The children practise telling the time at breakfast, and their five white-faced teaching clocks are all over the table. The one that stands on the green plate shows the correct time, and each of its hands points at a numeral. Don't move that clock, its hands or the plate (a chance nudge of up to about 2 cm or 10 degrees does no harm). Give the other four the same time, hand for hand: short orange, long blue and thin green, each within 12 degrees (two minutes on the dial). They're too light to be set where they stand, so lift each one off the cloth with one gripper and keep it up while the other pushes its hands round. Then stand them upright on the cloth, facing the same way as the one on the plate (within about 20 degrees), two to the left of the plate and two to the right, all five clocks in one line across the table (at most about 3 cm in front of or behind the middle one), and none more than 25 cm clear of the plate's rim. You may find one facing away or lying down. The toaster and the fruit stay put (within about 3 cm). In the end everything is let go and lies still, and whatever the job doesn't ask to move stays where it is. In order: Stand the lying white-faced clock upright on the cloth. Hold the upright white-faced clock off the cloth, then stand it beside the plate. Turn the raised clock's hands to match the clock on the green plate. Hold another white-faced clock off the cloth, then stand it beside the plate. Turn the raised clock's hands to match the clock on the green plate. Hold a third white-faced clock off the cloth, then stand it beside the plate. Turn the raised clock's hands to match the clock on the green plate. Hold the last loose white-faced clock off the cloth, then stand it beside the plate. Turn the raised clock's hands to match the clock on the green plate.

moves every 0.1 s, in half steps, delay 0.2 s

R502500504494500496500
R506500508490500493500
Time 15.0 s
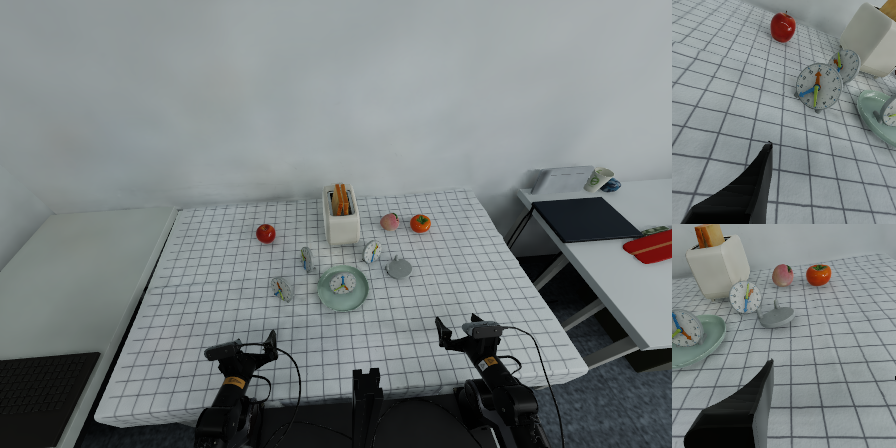C548 R577687330486537592599511511100 L439692321506543590594467509100

R508494529483498481500
R513486547481496473500
R506472578496490466500
R496462602510484463500
R485460621524478463500
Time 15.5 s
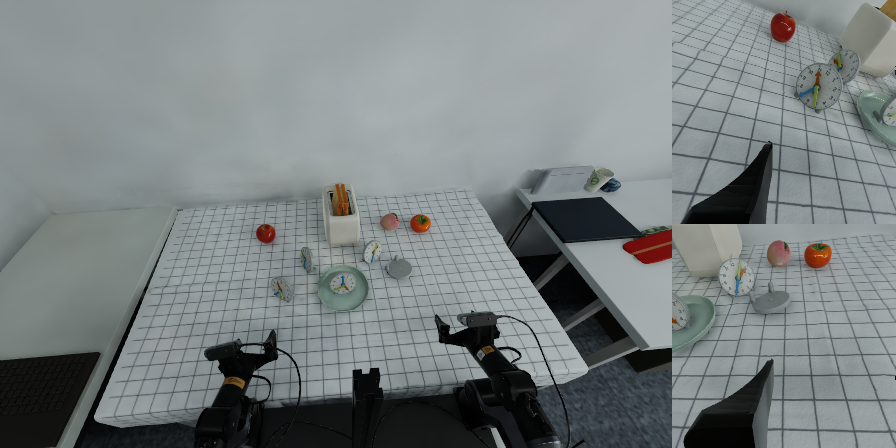C548 R578689334489550586599503511100 L439692321506543590594467509100

R481458633530474466500
R470478635523468475500
R459500632513462485500
R445530621498452498500
R440550611490448507500
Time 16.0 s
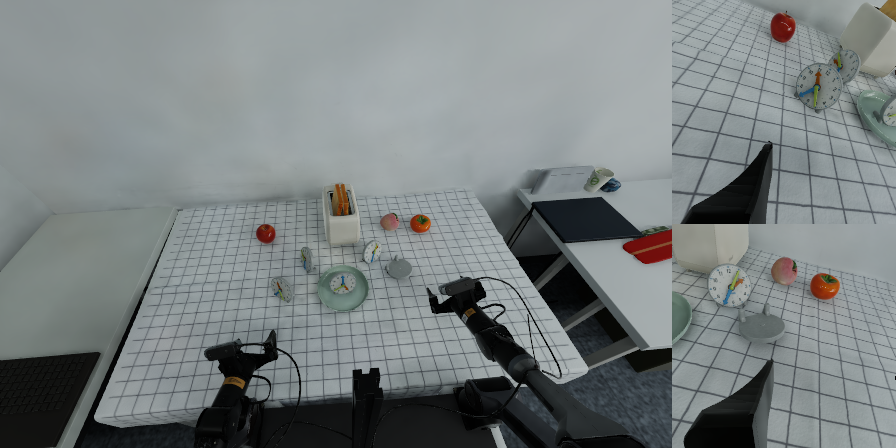C548 R575686357487546588594479525100 L439692321506543590594467509100

R439574587479444519500
R438586567473442525500
R456570538475456523500
R469550518481470517500
R486522505491486512500
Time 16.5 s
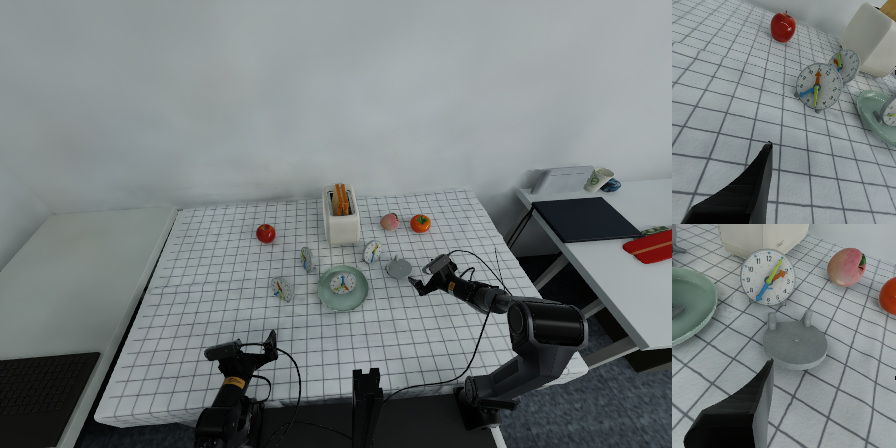C548 R564701377455555570580490559100 L439692321506543590594467509100

R494506504498494508500
hold
R498496502
R500496502
R500496502
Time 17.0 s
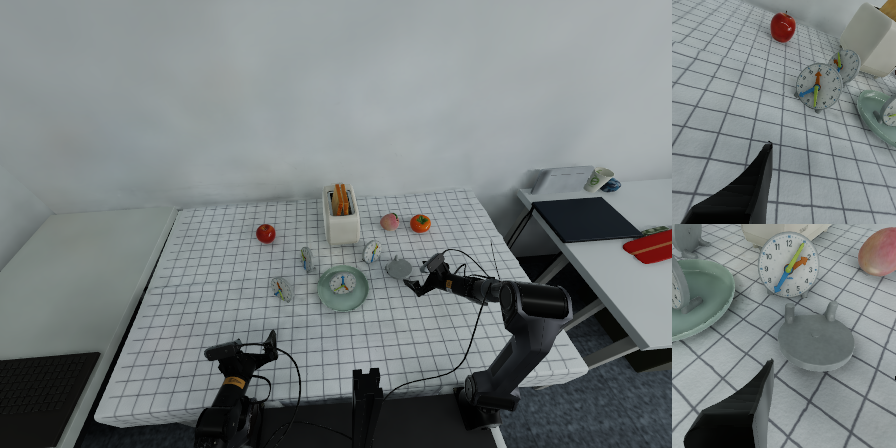C548 R561706378446557562575498566100 L439692321506543590594467509100

R500496502
hold
hold
hold
hold
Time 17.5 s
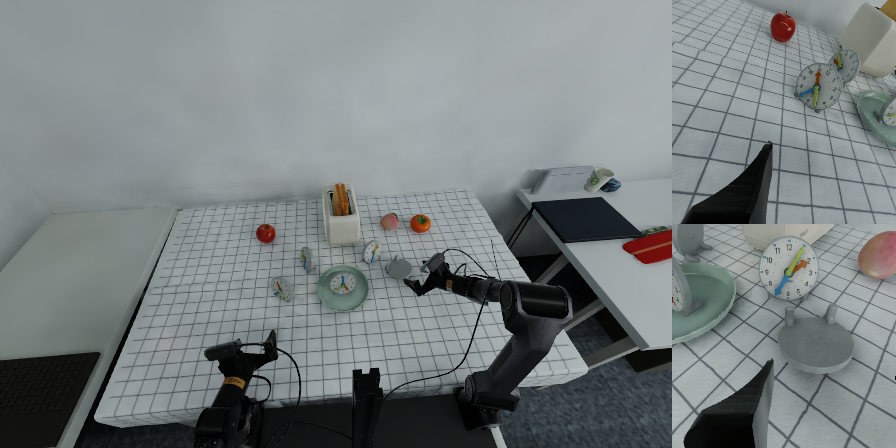C548 R561705378445556562575499566100 L439692321506543590594467509100

R496504506
R489508511
R479516521500502498500
R468522530500504498500
R466532536
R468540538498500496500
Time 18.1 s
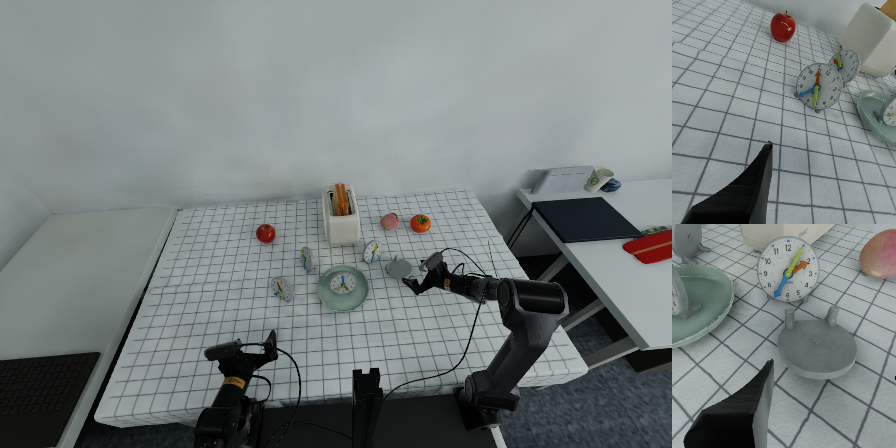C548 R559707380445555563575500566100 L439692321506543590594467509100

R472540535
R476540531496498496500
R479534525498498494500
R481532523498496494500
R487524515498498494500
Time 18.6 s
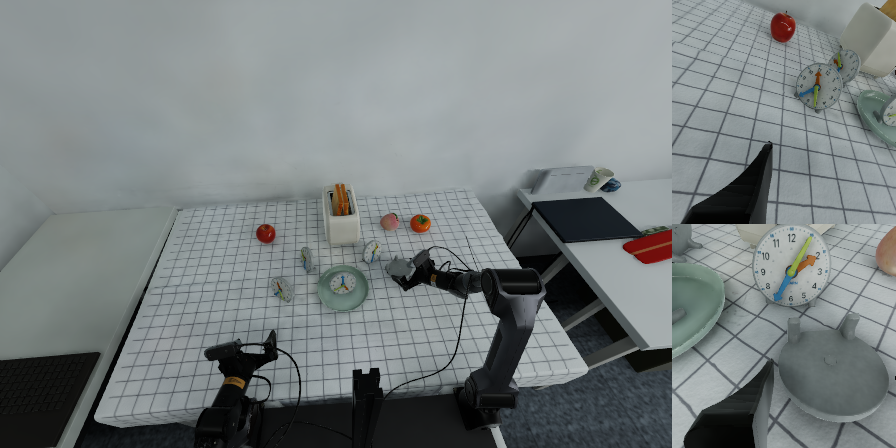C548 R553714387444556562575501566100 L439692321506543590594467509100

R491518510
R496510504
R498506502
R500506500
R500506500
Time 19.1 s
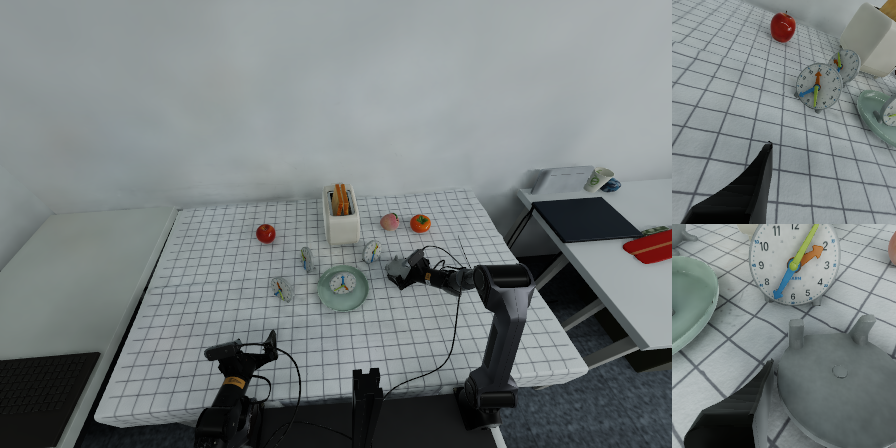C548 R550717390444557560574502567100 L439692321506543590594467509100

R500504500
hold
hold
hold
hold
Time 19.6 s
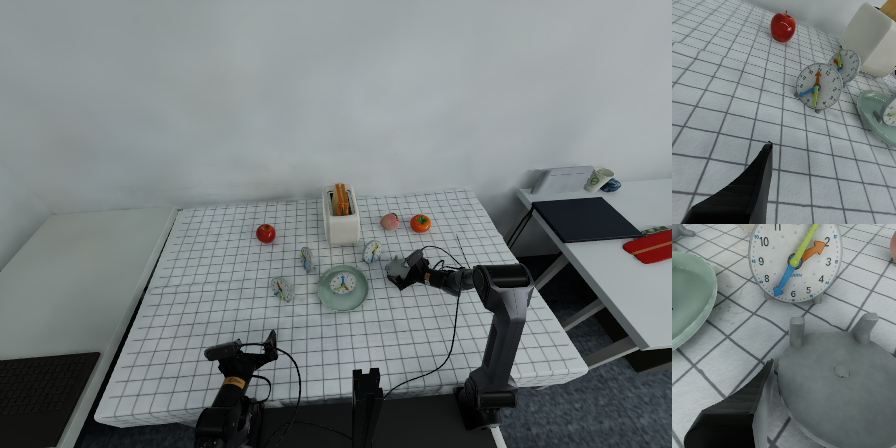C548 R550718390445558560574501567100 L439692321506543590594467509100

hold
R500500500500498502478
R500500500500498502478
R500500498500498502486
R500502498500498502486
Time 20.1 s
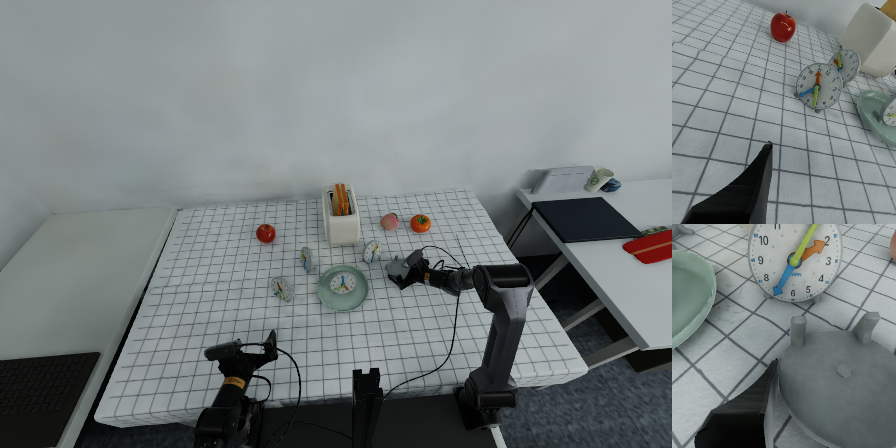C548 R550718390445558560574500567093 L439692321506543590594467509100

R500490496502500502486
R502480496
R517444487508506500490
R531410476512510501490
R557386477512536501490
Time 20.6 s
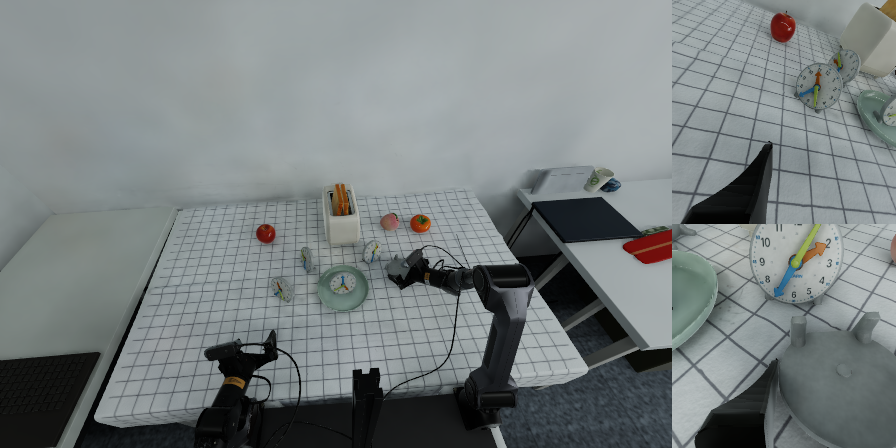C548 R550716390445557561574499568093 L439692321506543590594467509100

R575382486508558502490
R585398487493580512490
R587416483479592523490
R576452462458598536490
R569480444445598545490
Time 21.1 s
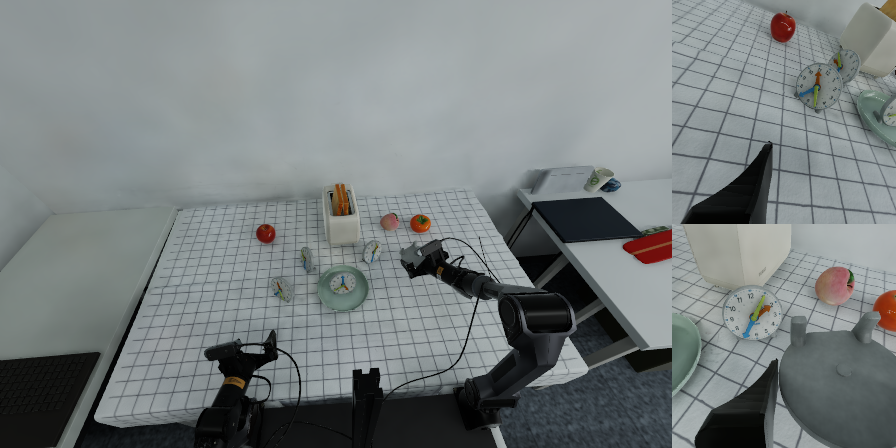C548 R562693388466552578591496541093 L439692321506543590594467509100

R556496431439600553490
R546500424439600557490
R518504423434594566490
R492508421432586576490
R460518426425574586490
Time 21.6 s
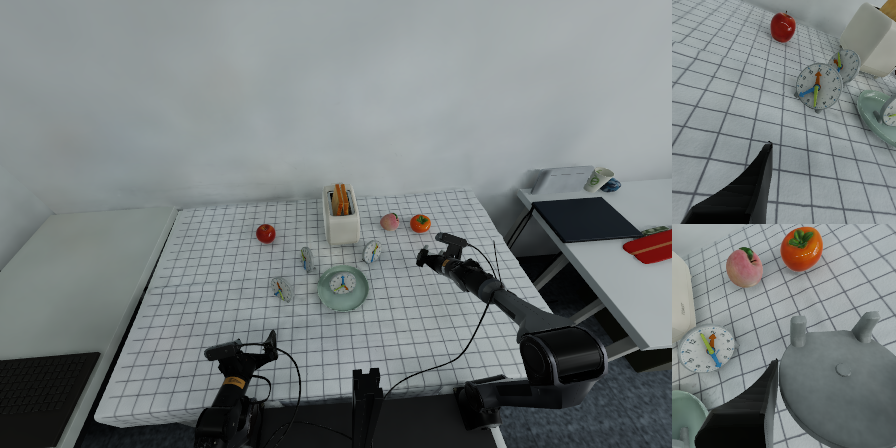C548 R575689378499576565591528470093 L439692321506543590594467509100

R444524431421566590490
R431536442415556591490
R427542450413550593490
R430548462419540586490
R431550472428530576490
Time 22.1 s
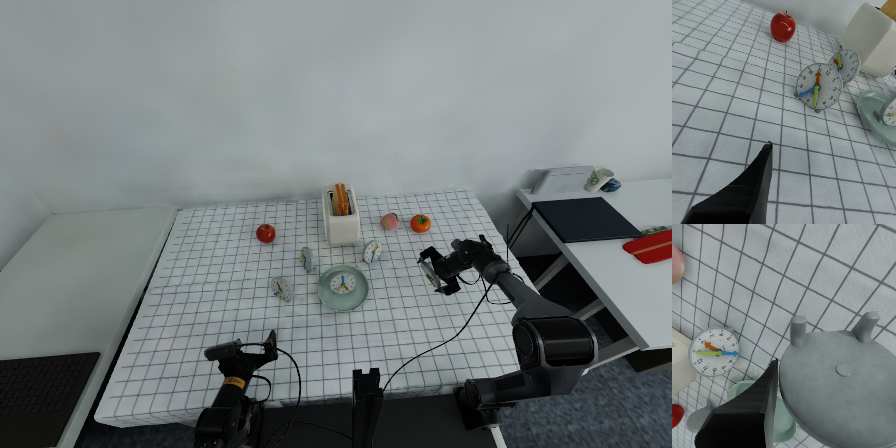C548 R567693365472593525540534415093 L439692321506543590594467509100

R443560481445516551490
R451568483458504532490
R467562488473498517490
R477554489479498509490
R484534491488498507490
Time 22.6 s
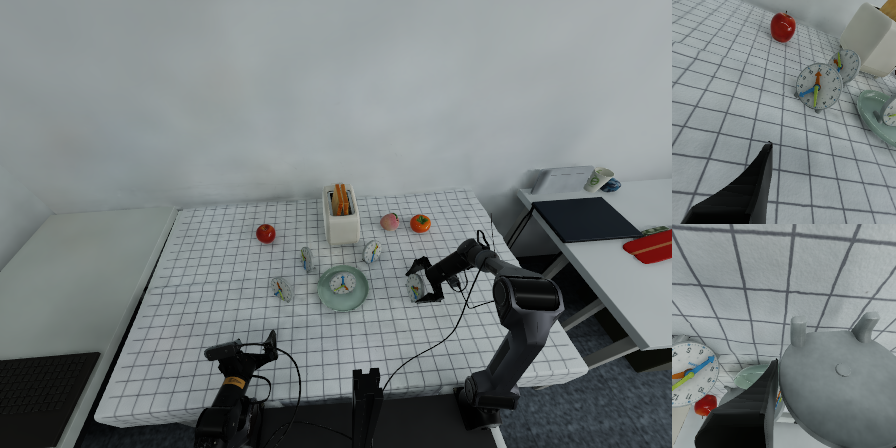C548 R557707361441580495514505401093 L439692321506543590594467509100

R490522495492500506490
R494512498
R496512496
R498512496
R498512496
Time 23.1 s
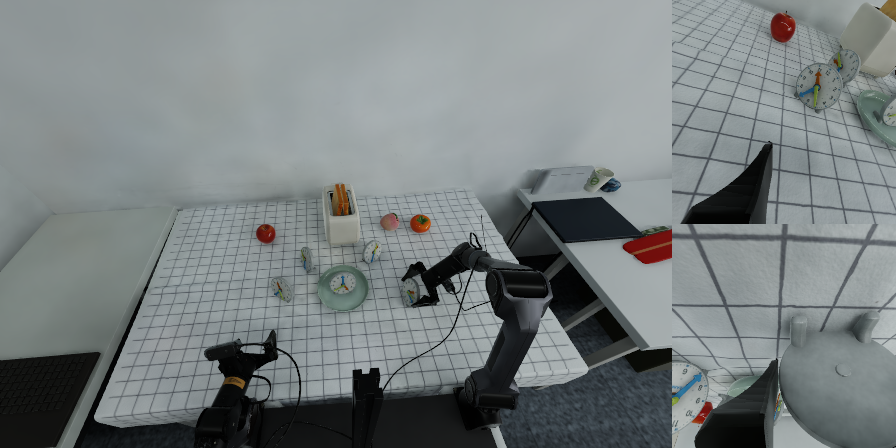C548 R554712360438578490514499401093 L439692321506543590594467509100

R496512494
R496510494
R498512494
R498510494
R498510494
R498510494498498500514
R498510494498498500508
R500510494498498500506
R498502494
R498498494
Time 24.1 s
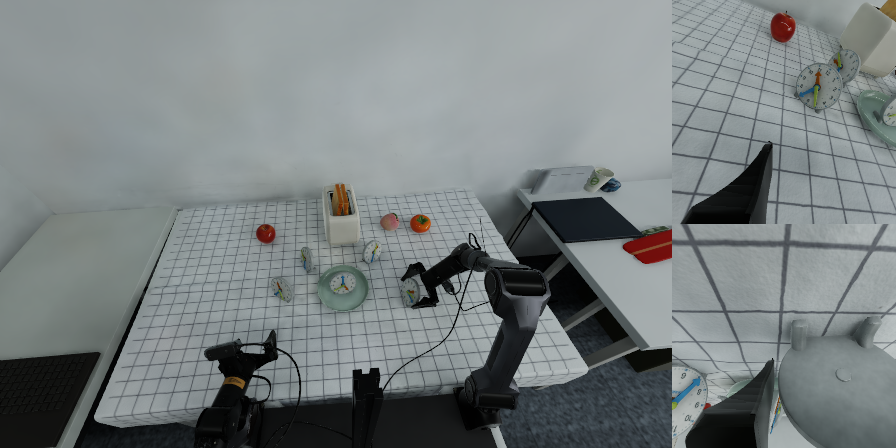C548 R554713361438578490514498401099 L439692321506543590594467509100

R498496496
R500494498
R500494498
R510484501502502500500
R516474503504504500500
R534450506510508499500
R550432507514512497500
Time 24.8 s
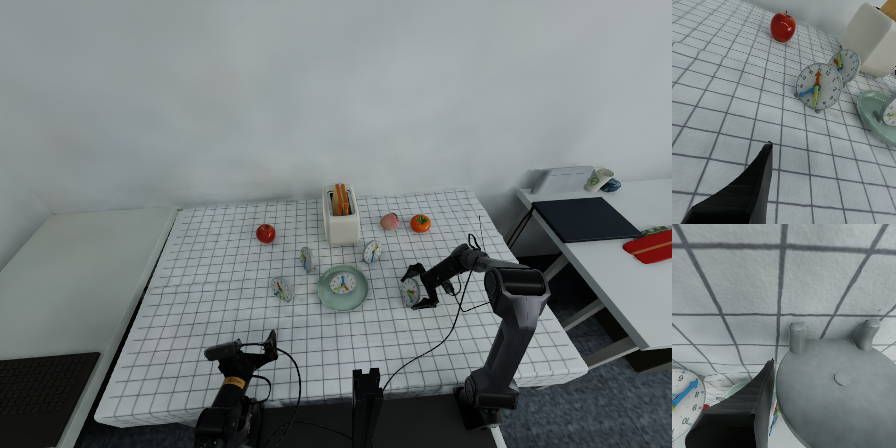C548 R555713360438578490514498401100 L439692321506543590594467509100

R546416495509508484500
R537406482504504470500
R509422474499500442500
R485438475503498418500
R470466492517502419500
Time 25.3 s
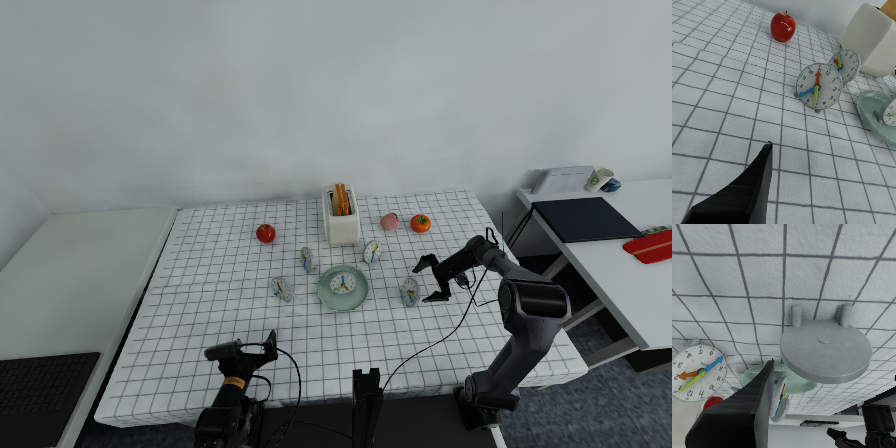C548 R562700361447585498511505401100 L439692321506543590594467509100

R469482514532506426500
R480490527533508454500
R490490530527508475500
R501490522517506491500
R501490512510504497500
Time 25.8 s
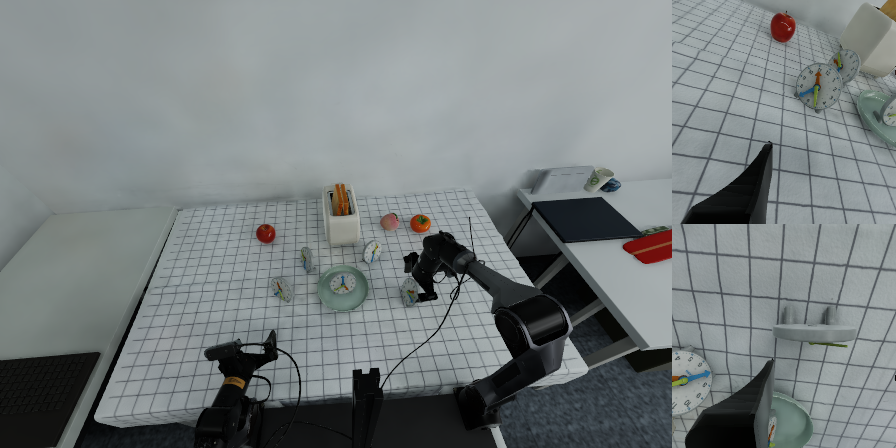C548 R556696358492599507516508402100 L439692321506543590594467509100

R504492508506502498500
R504492506
R502492506
R502492506
R502492506
R502494504
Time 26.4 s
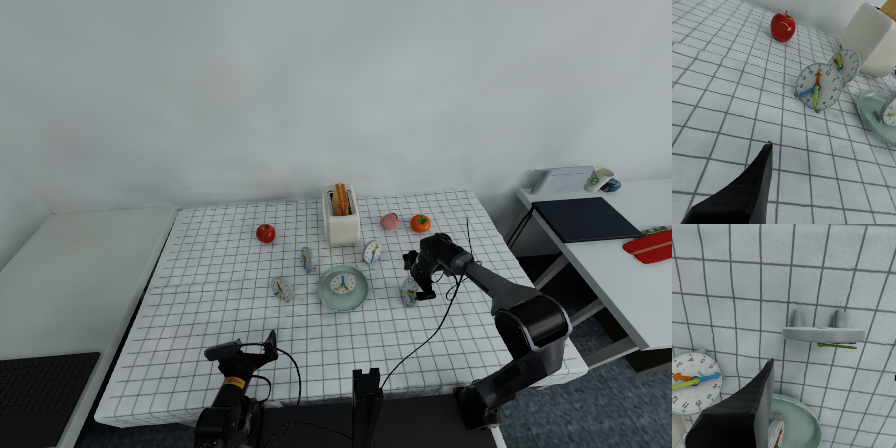C548 R556695360494599511515512402100 L439692321506543590594467509100

R500496504
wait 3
R500506504498500500500
R502514506
R501534510492500498500
R503552512488500495500
R503564510484502495500
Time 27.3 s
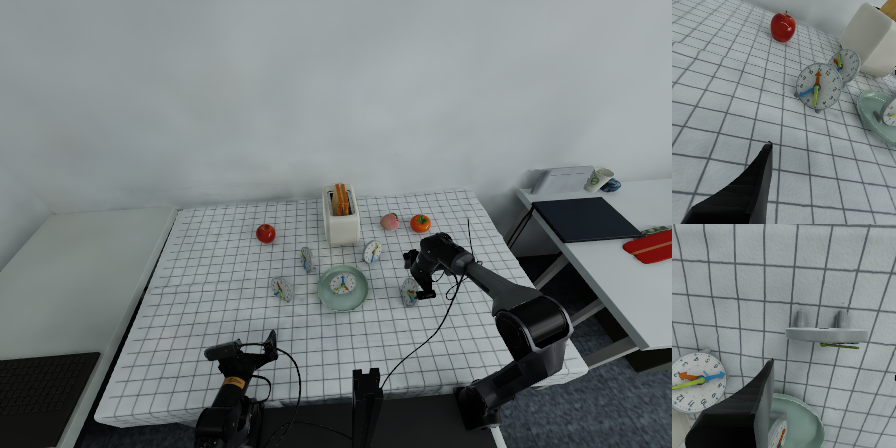C548 R556695361495599512515513402100 L439692321506543590594467509100

R506566506484502495500
R504562504486500495500
R504558502488500495500
R504550500490500495500
R504544498490500495500
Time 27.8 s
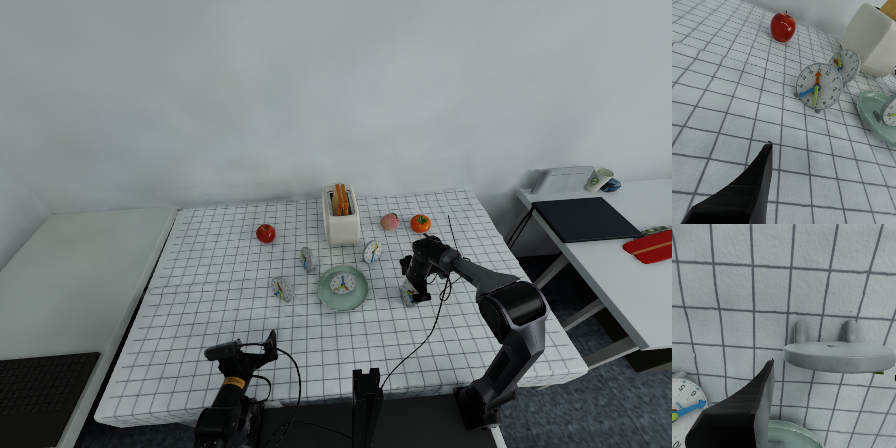C548 R556707362498600503514503401100 L439692321506543590594467509100

R504534496492500498500
R504524496492500498500
R504516496
R504512496
R504508498
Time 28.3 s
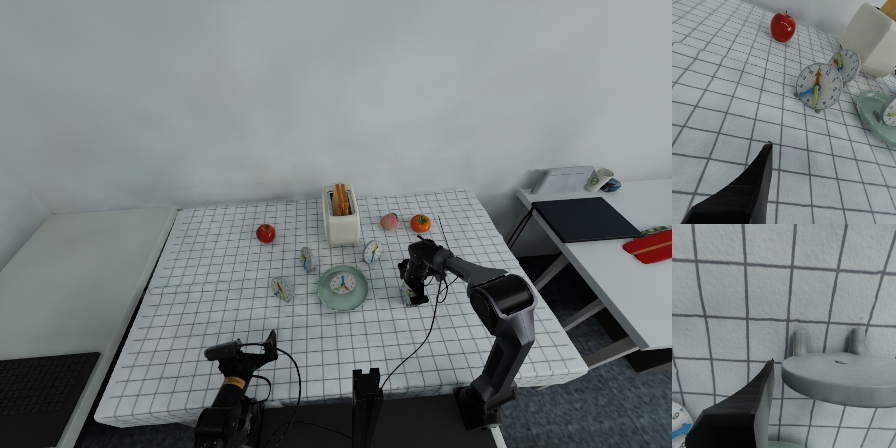C548 R556713362500600500515500401100 L439692321506543590594467509100

R504506498
R504506498
R502506498
R502504498
hold
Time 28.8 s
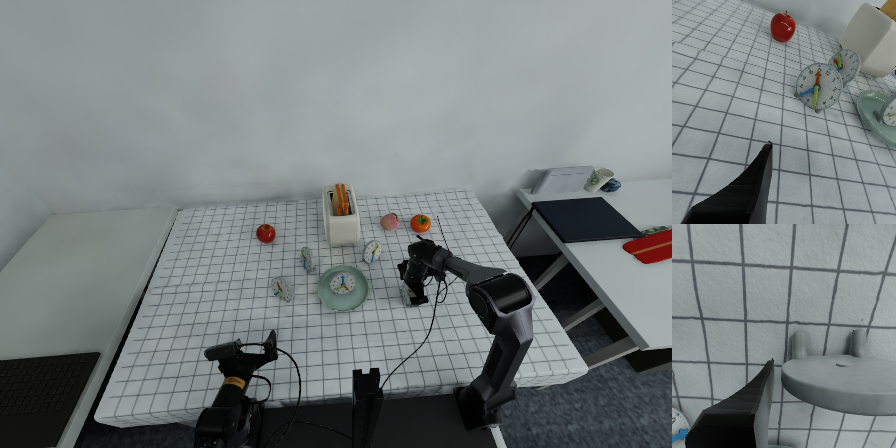C548 R556713362500600499514499401100 L439692321506543590594467509100

hold
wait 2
R500500498500500500479
R500500498500500500479
R500500498500500500486
R500500498500500500487
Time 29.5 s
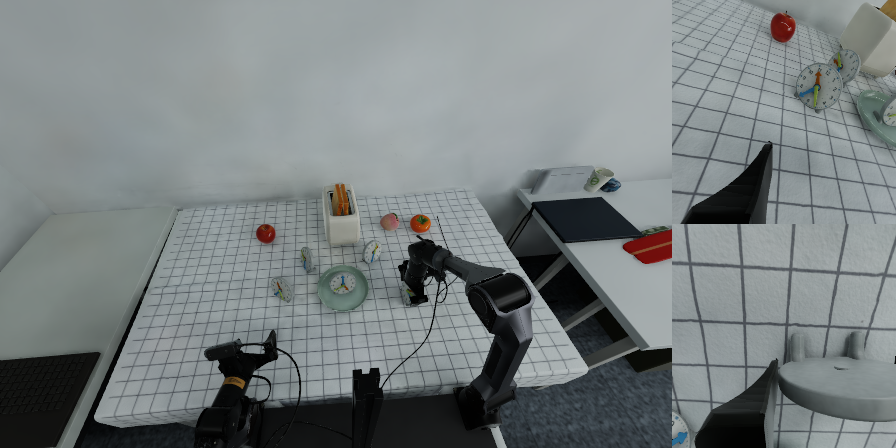C548 R557714362500600498514498401093 L439692321506543590594467509100

R500486500504500502487 L508482504497510510460
R500472500506500502490 L516464507495520520460
R496428502514498507490 L535428522494542542460
R494390500519498511490 L550400537495560562460
R466360492515492523490 L567390556498574572460
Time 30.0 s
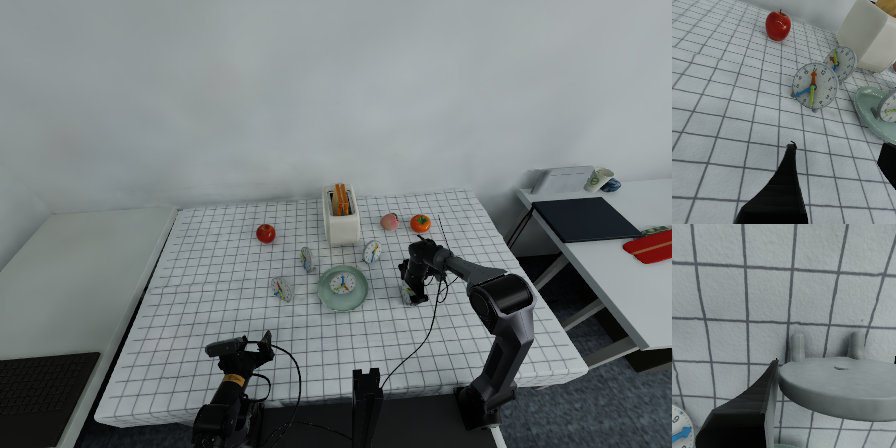C548 R557712363499600500514501401093 L441689321509546588596472505060

R439348487508486533490 L576392568500580576463
R387378476497472554490 L590408579502582574479
R348412467492458572490 L599420586504586572500
R323442472497450586490 L619440589506588566500
R315454482505450594490 L629454591510590565500
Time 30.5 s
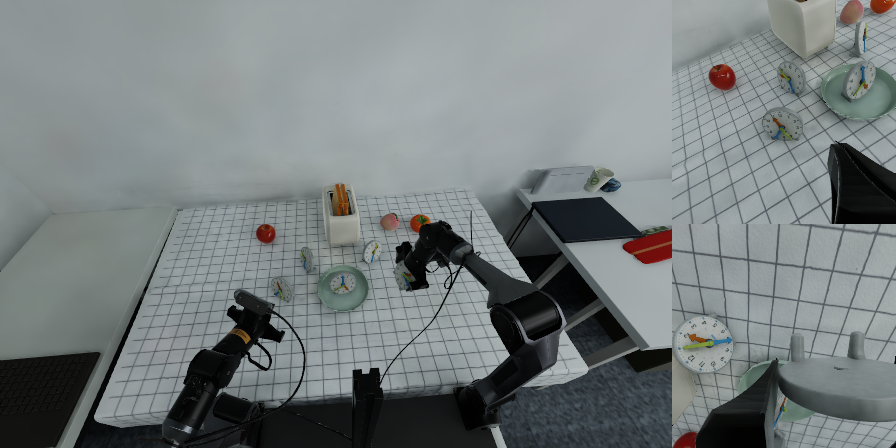C548 R545687362477597507522512403093 L456668334527557577587520455000

R326432500517458597490 L632472581511580555500
R341406515527466598490 L630484571510568545500
R381400519528478580490 L613496550505542526500
R413406519525486563490 L596494535503522514500
R451436513516494537490 L565496522502508506500
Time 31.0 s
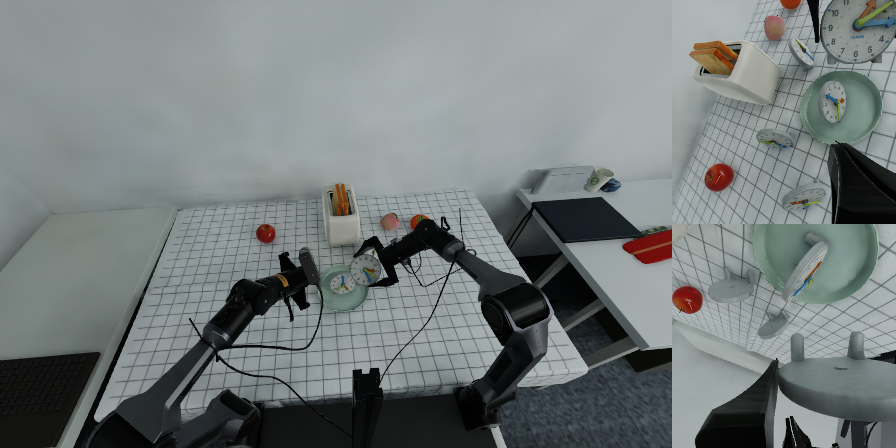C548 R511674360423564496535536414093 L481662351541568561537548421000

R474464507509498519490 L545494515
R488482503504500508490 L524494507
R490490501 L514494505
R492490502 L506496502
R492490502 L506496500
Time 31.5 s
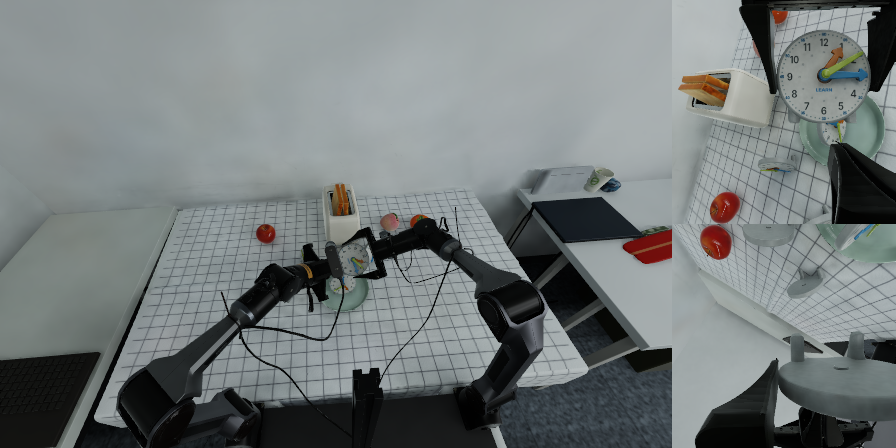C548 R503665363412548497530550418093 L492662355541570558530550419000

R494492502 L504496500
R496494500 L504496500
L504498500
hold
hold
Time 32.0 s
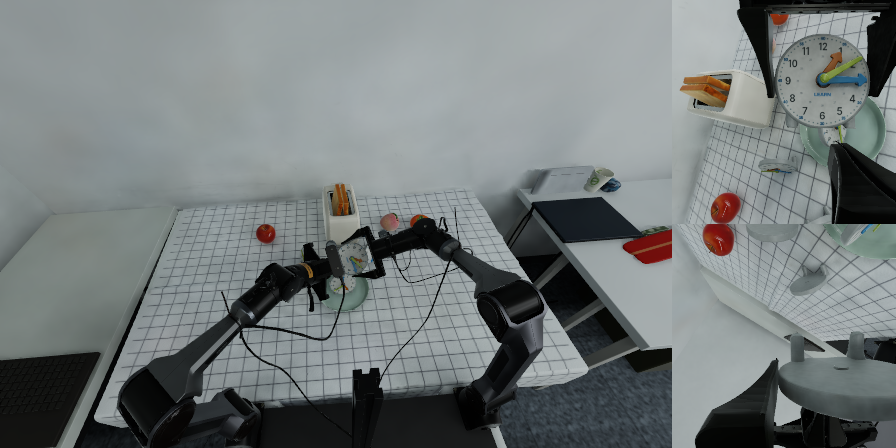C548 R503664363412547498529551419093 L493661355542570559530551419000

hold
hold
L528496494483510489500
L559490487463518476500
L577490484454526467500
L581494482450526465500
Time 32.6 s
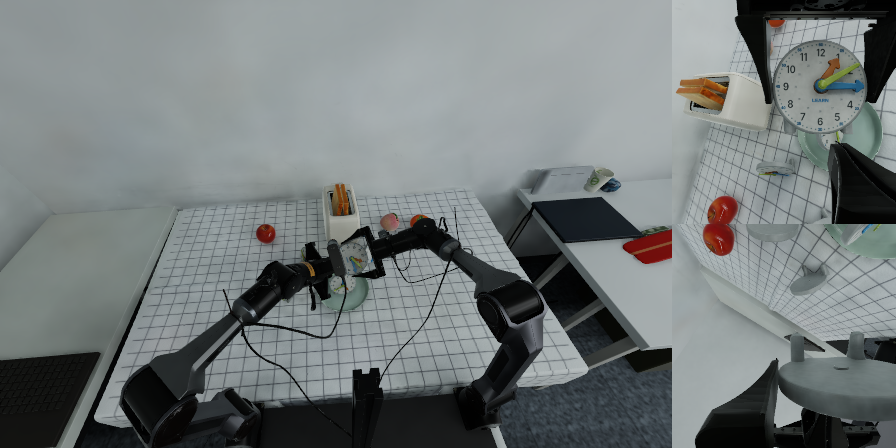C548 R502664363411546498529551419093 L495661355544571555529546416000

L571502488456522469500
L562508493462520472500
L540510500475512483500
L524510503487506489500
L510504503496502494500
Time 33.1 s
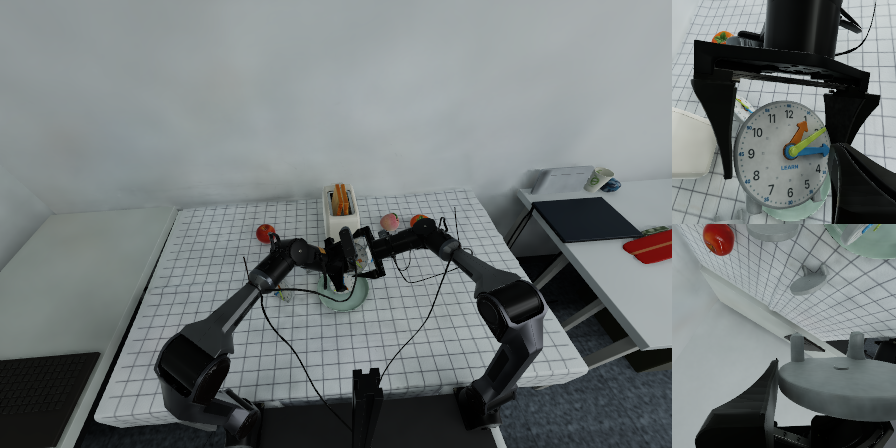C548 R502664363411546498529551419093 L510662353565572524522513403000

L504498502
L500496502
L500498502
hold
hold
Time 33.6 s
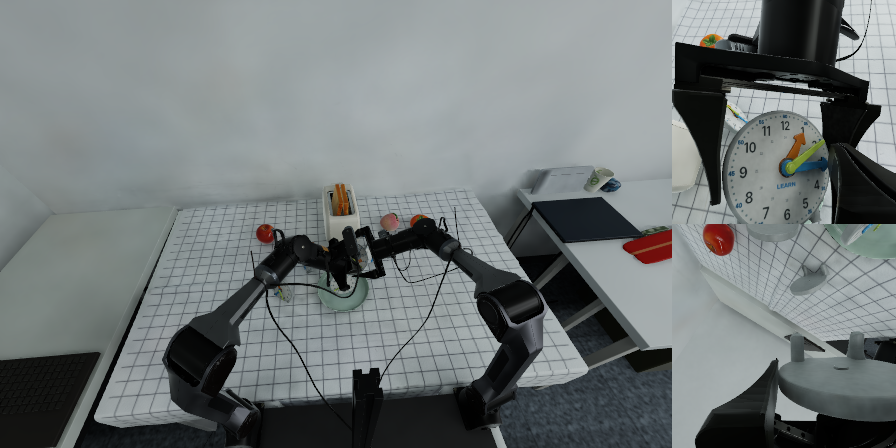C548 R502664363411546498529551419093 L513663353567571521520509403000

hold
hold
hold
hold
hold
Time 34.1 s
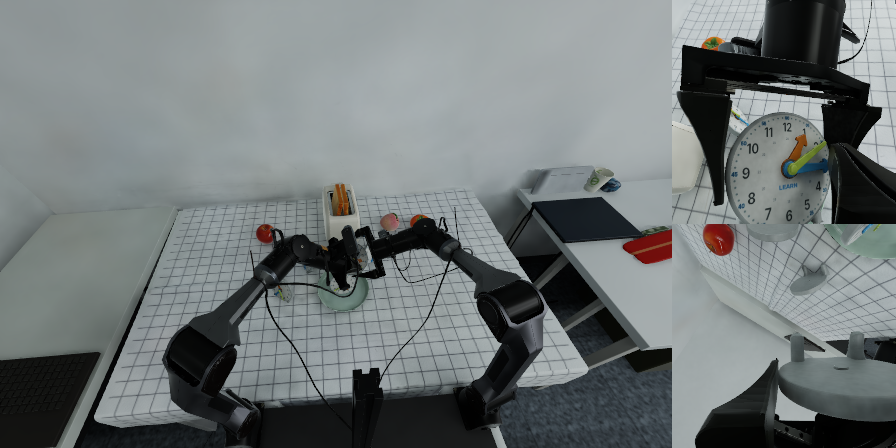C548 R502664363411546498529551419093 L513662353568570521521509403000

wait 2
L503508510
L507518518
L507518518
L505514512
L492512504
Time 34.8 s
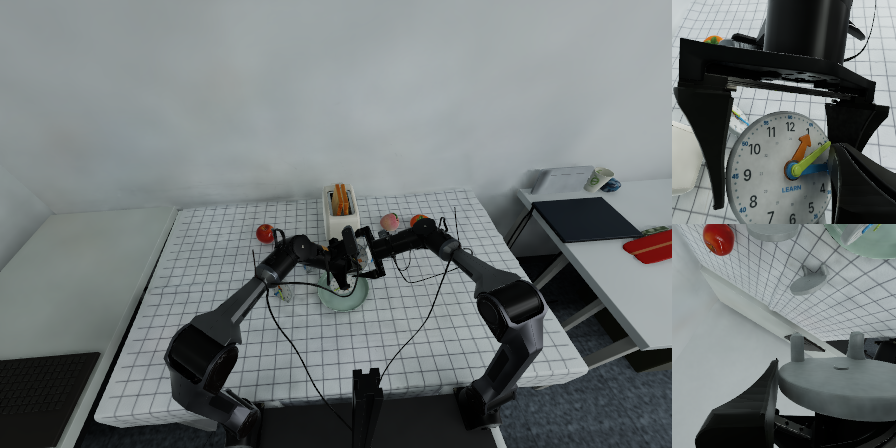C548 R502664363411546498529551419093 L513664354568570521521509403000

L478514499
L466516494
L460510494
L458504502
L456500508
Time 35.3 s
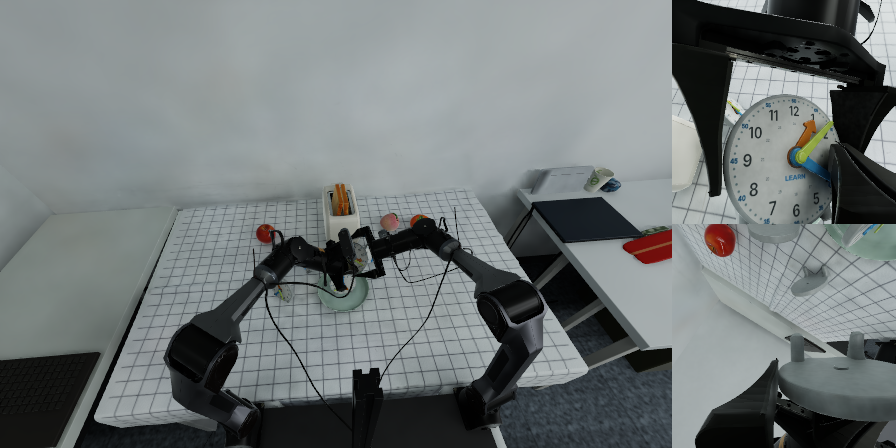C548 R502664363412547498528551419093 L510667355568570521521508403000

L459492516
L463488520
L472480529
L482476533
L492476534
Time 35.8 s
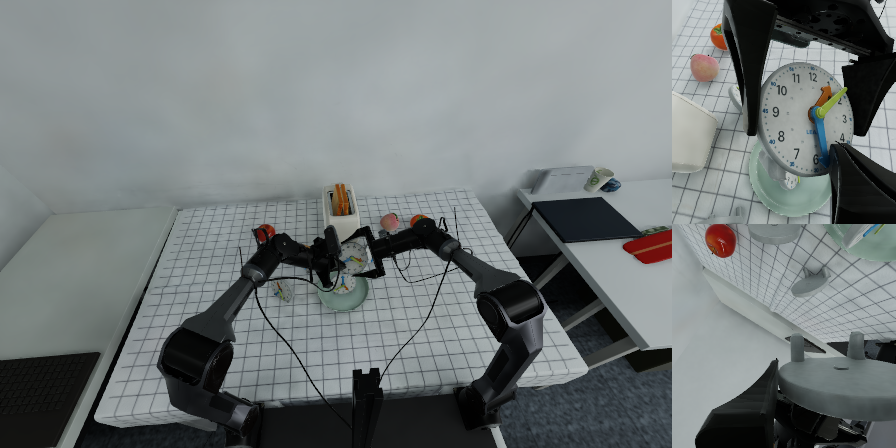C548 R503664363412547499528551419093 L502666358568570522522509403000

L498476534
L508476533
L516478531
L525484521
L533488516
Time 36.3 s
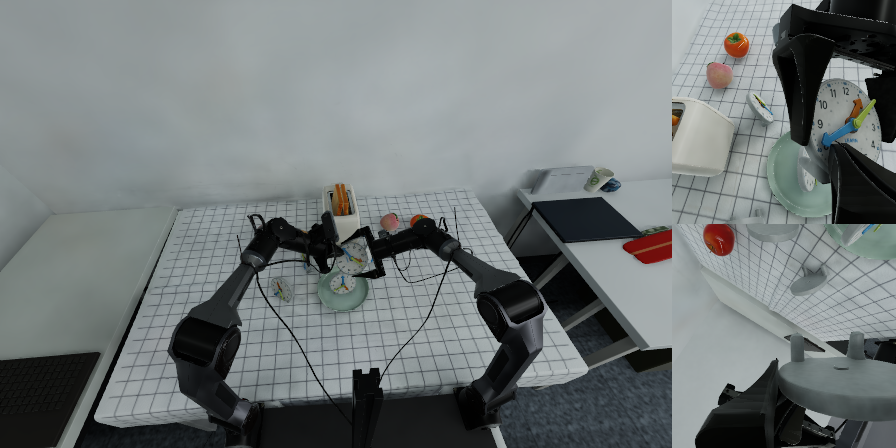C548 R502664363412547498529551419093 L501660366569569522521510403000

L532496504496502504500
L526500497496502504500
L514502495498502504500
L508504494
L504504496
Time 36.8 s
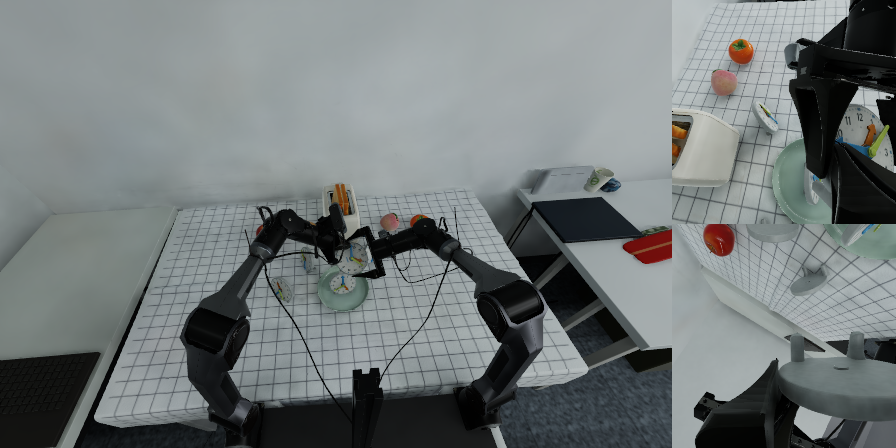C548 R503664363412547498529551419093 L506657369569569522522509403000

L504502496
L502502496
L502502496
L502502498
hold
hold
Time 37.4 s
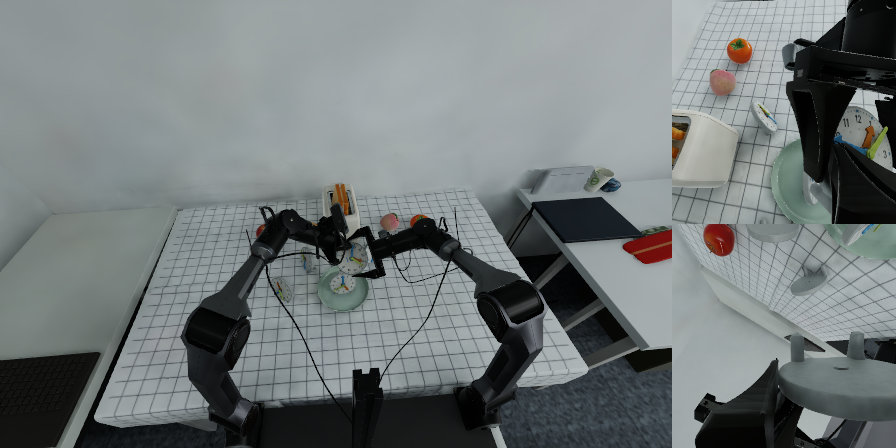C548 R503664363412547498529551419093 L507658369568570522522509403000

hold
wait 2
L504500500
L510498501
L508500500
L504500500
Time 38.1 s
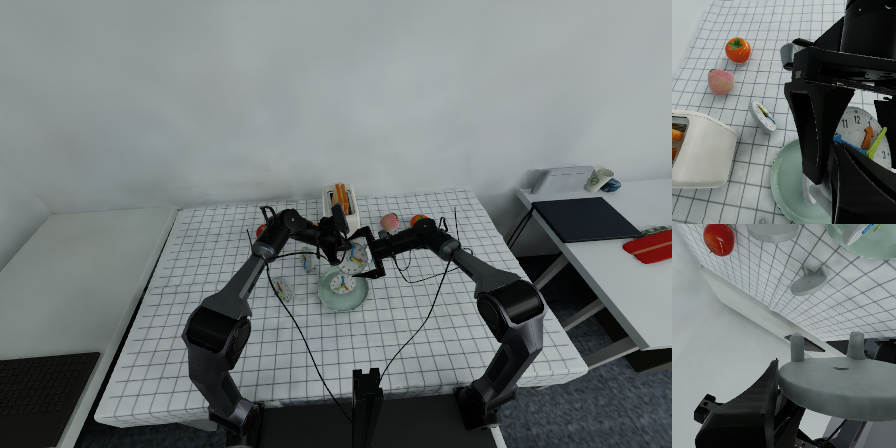C548 R503664363412547498529551419093 L507658368568570521521509403000

L495484490
L487468479
L487466477
L489466481
L493474490
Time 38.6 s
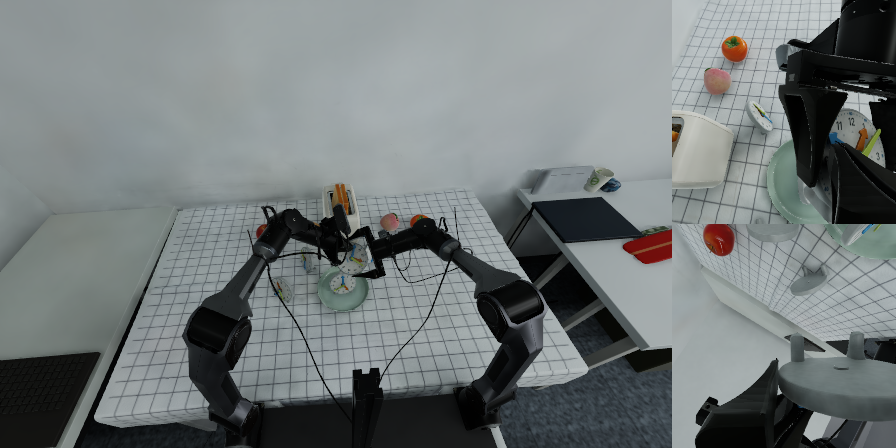C548 R502664363412547498529551419093 L507657367568571520521507402000

L494484496
L507490486525488521500
L517494475546476543500
L523502477557470549500
L521510489556470545500
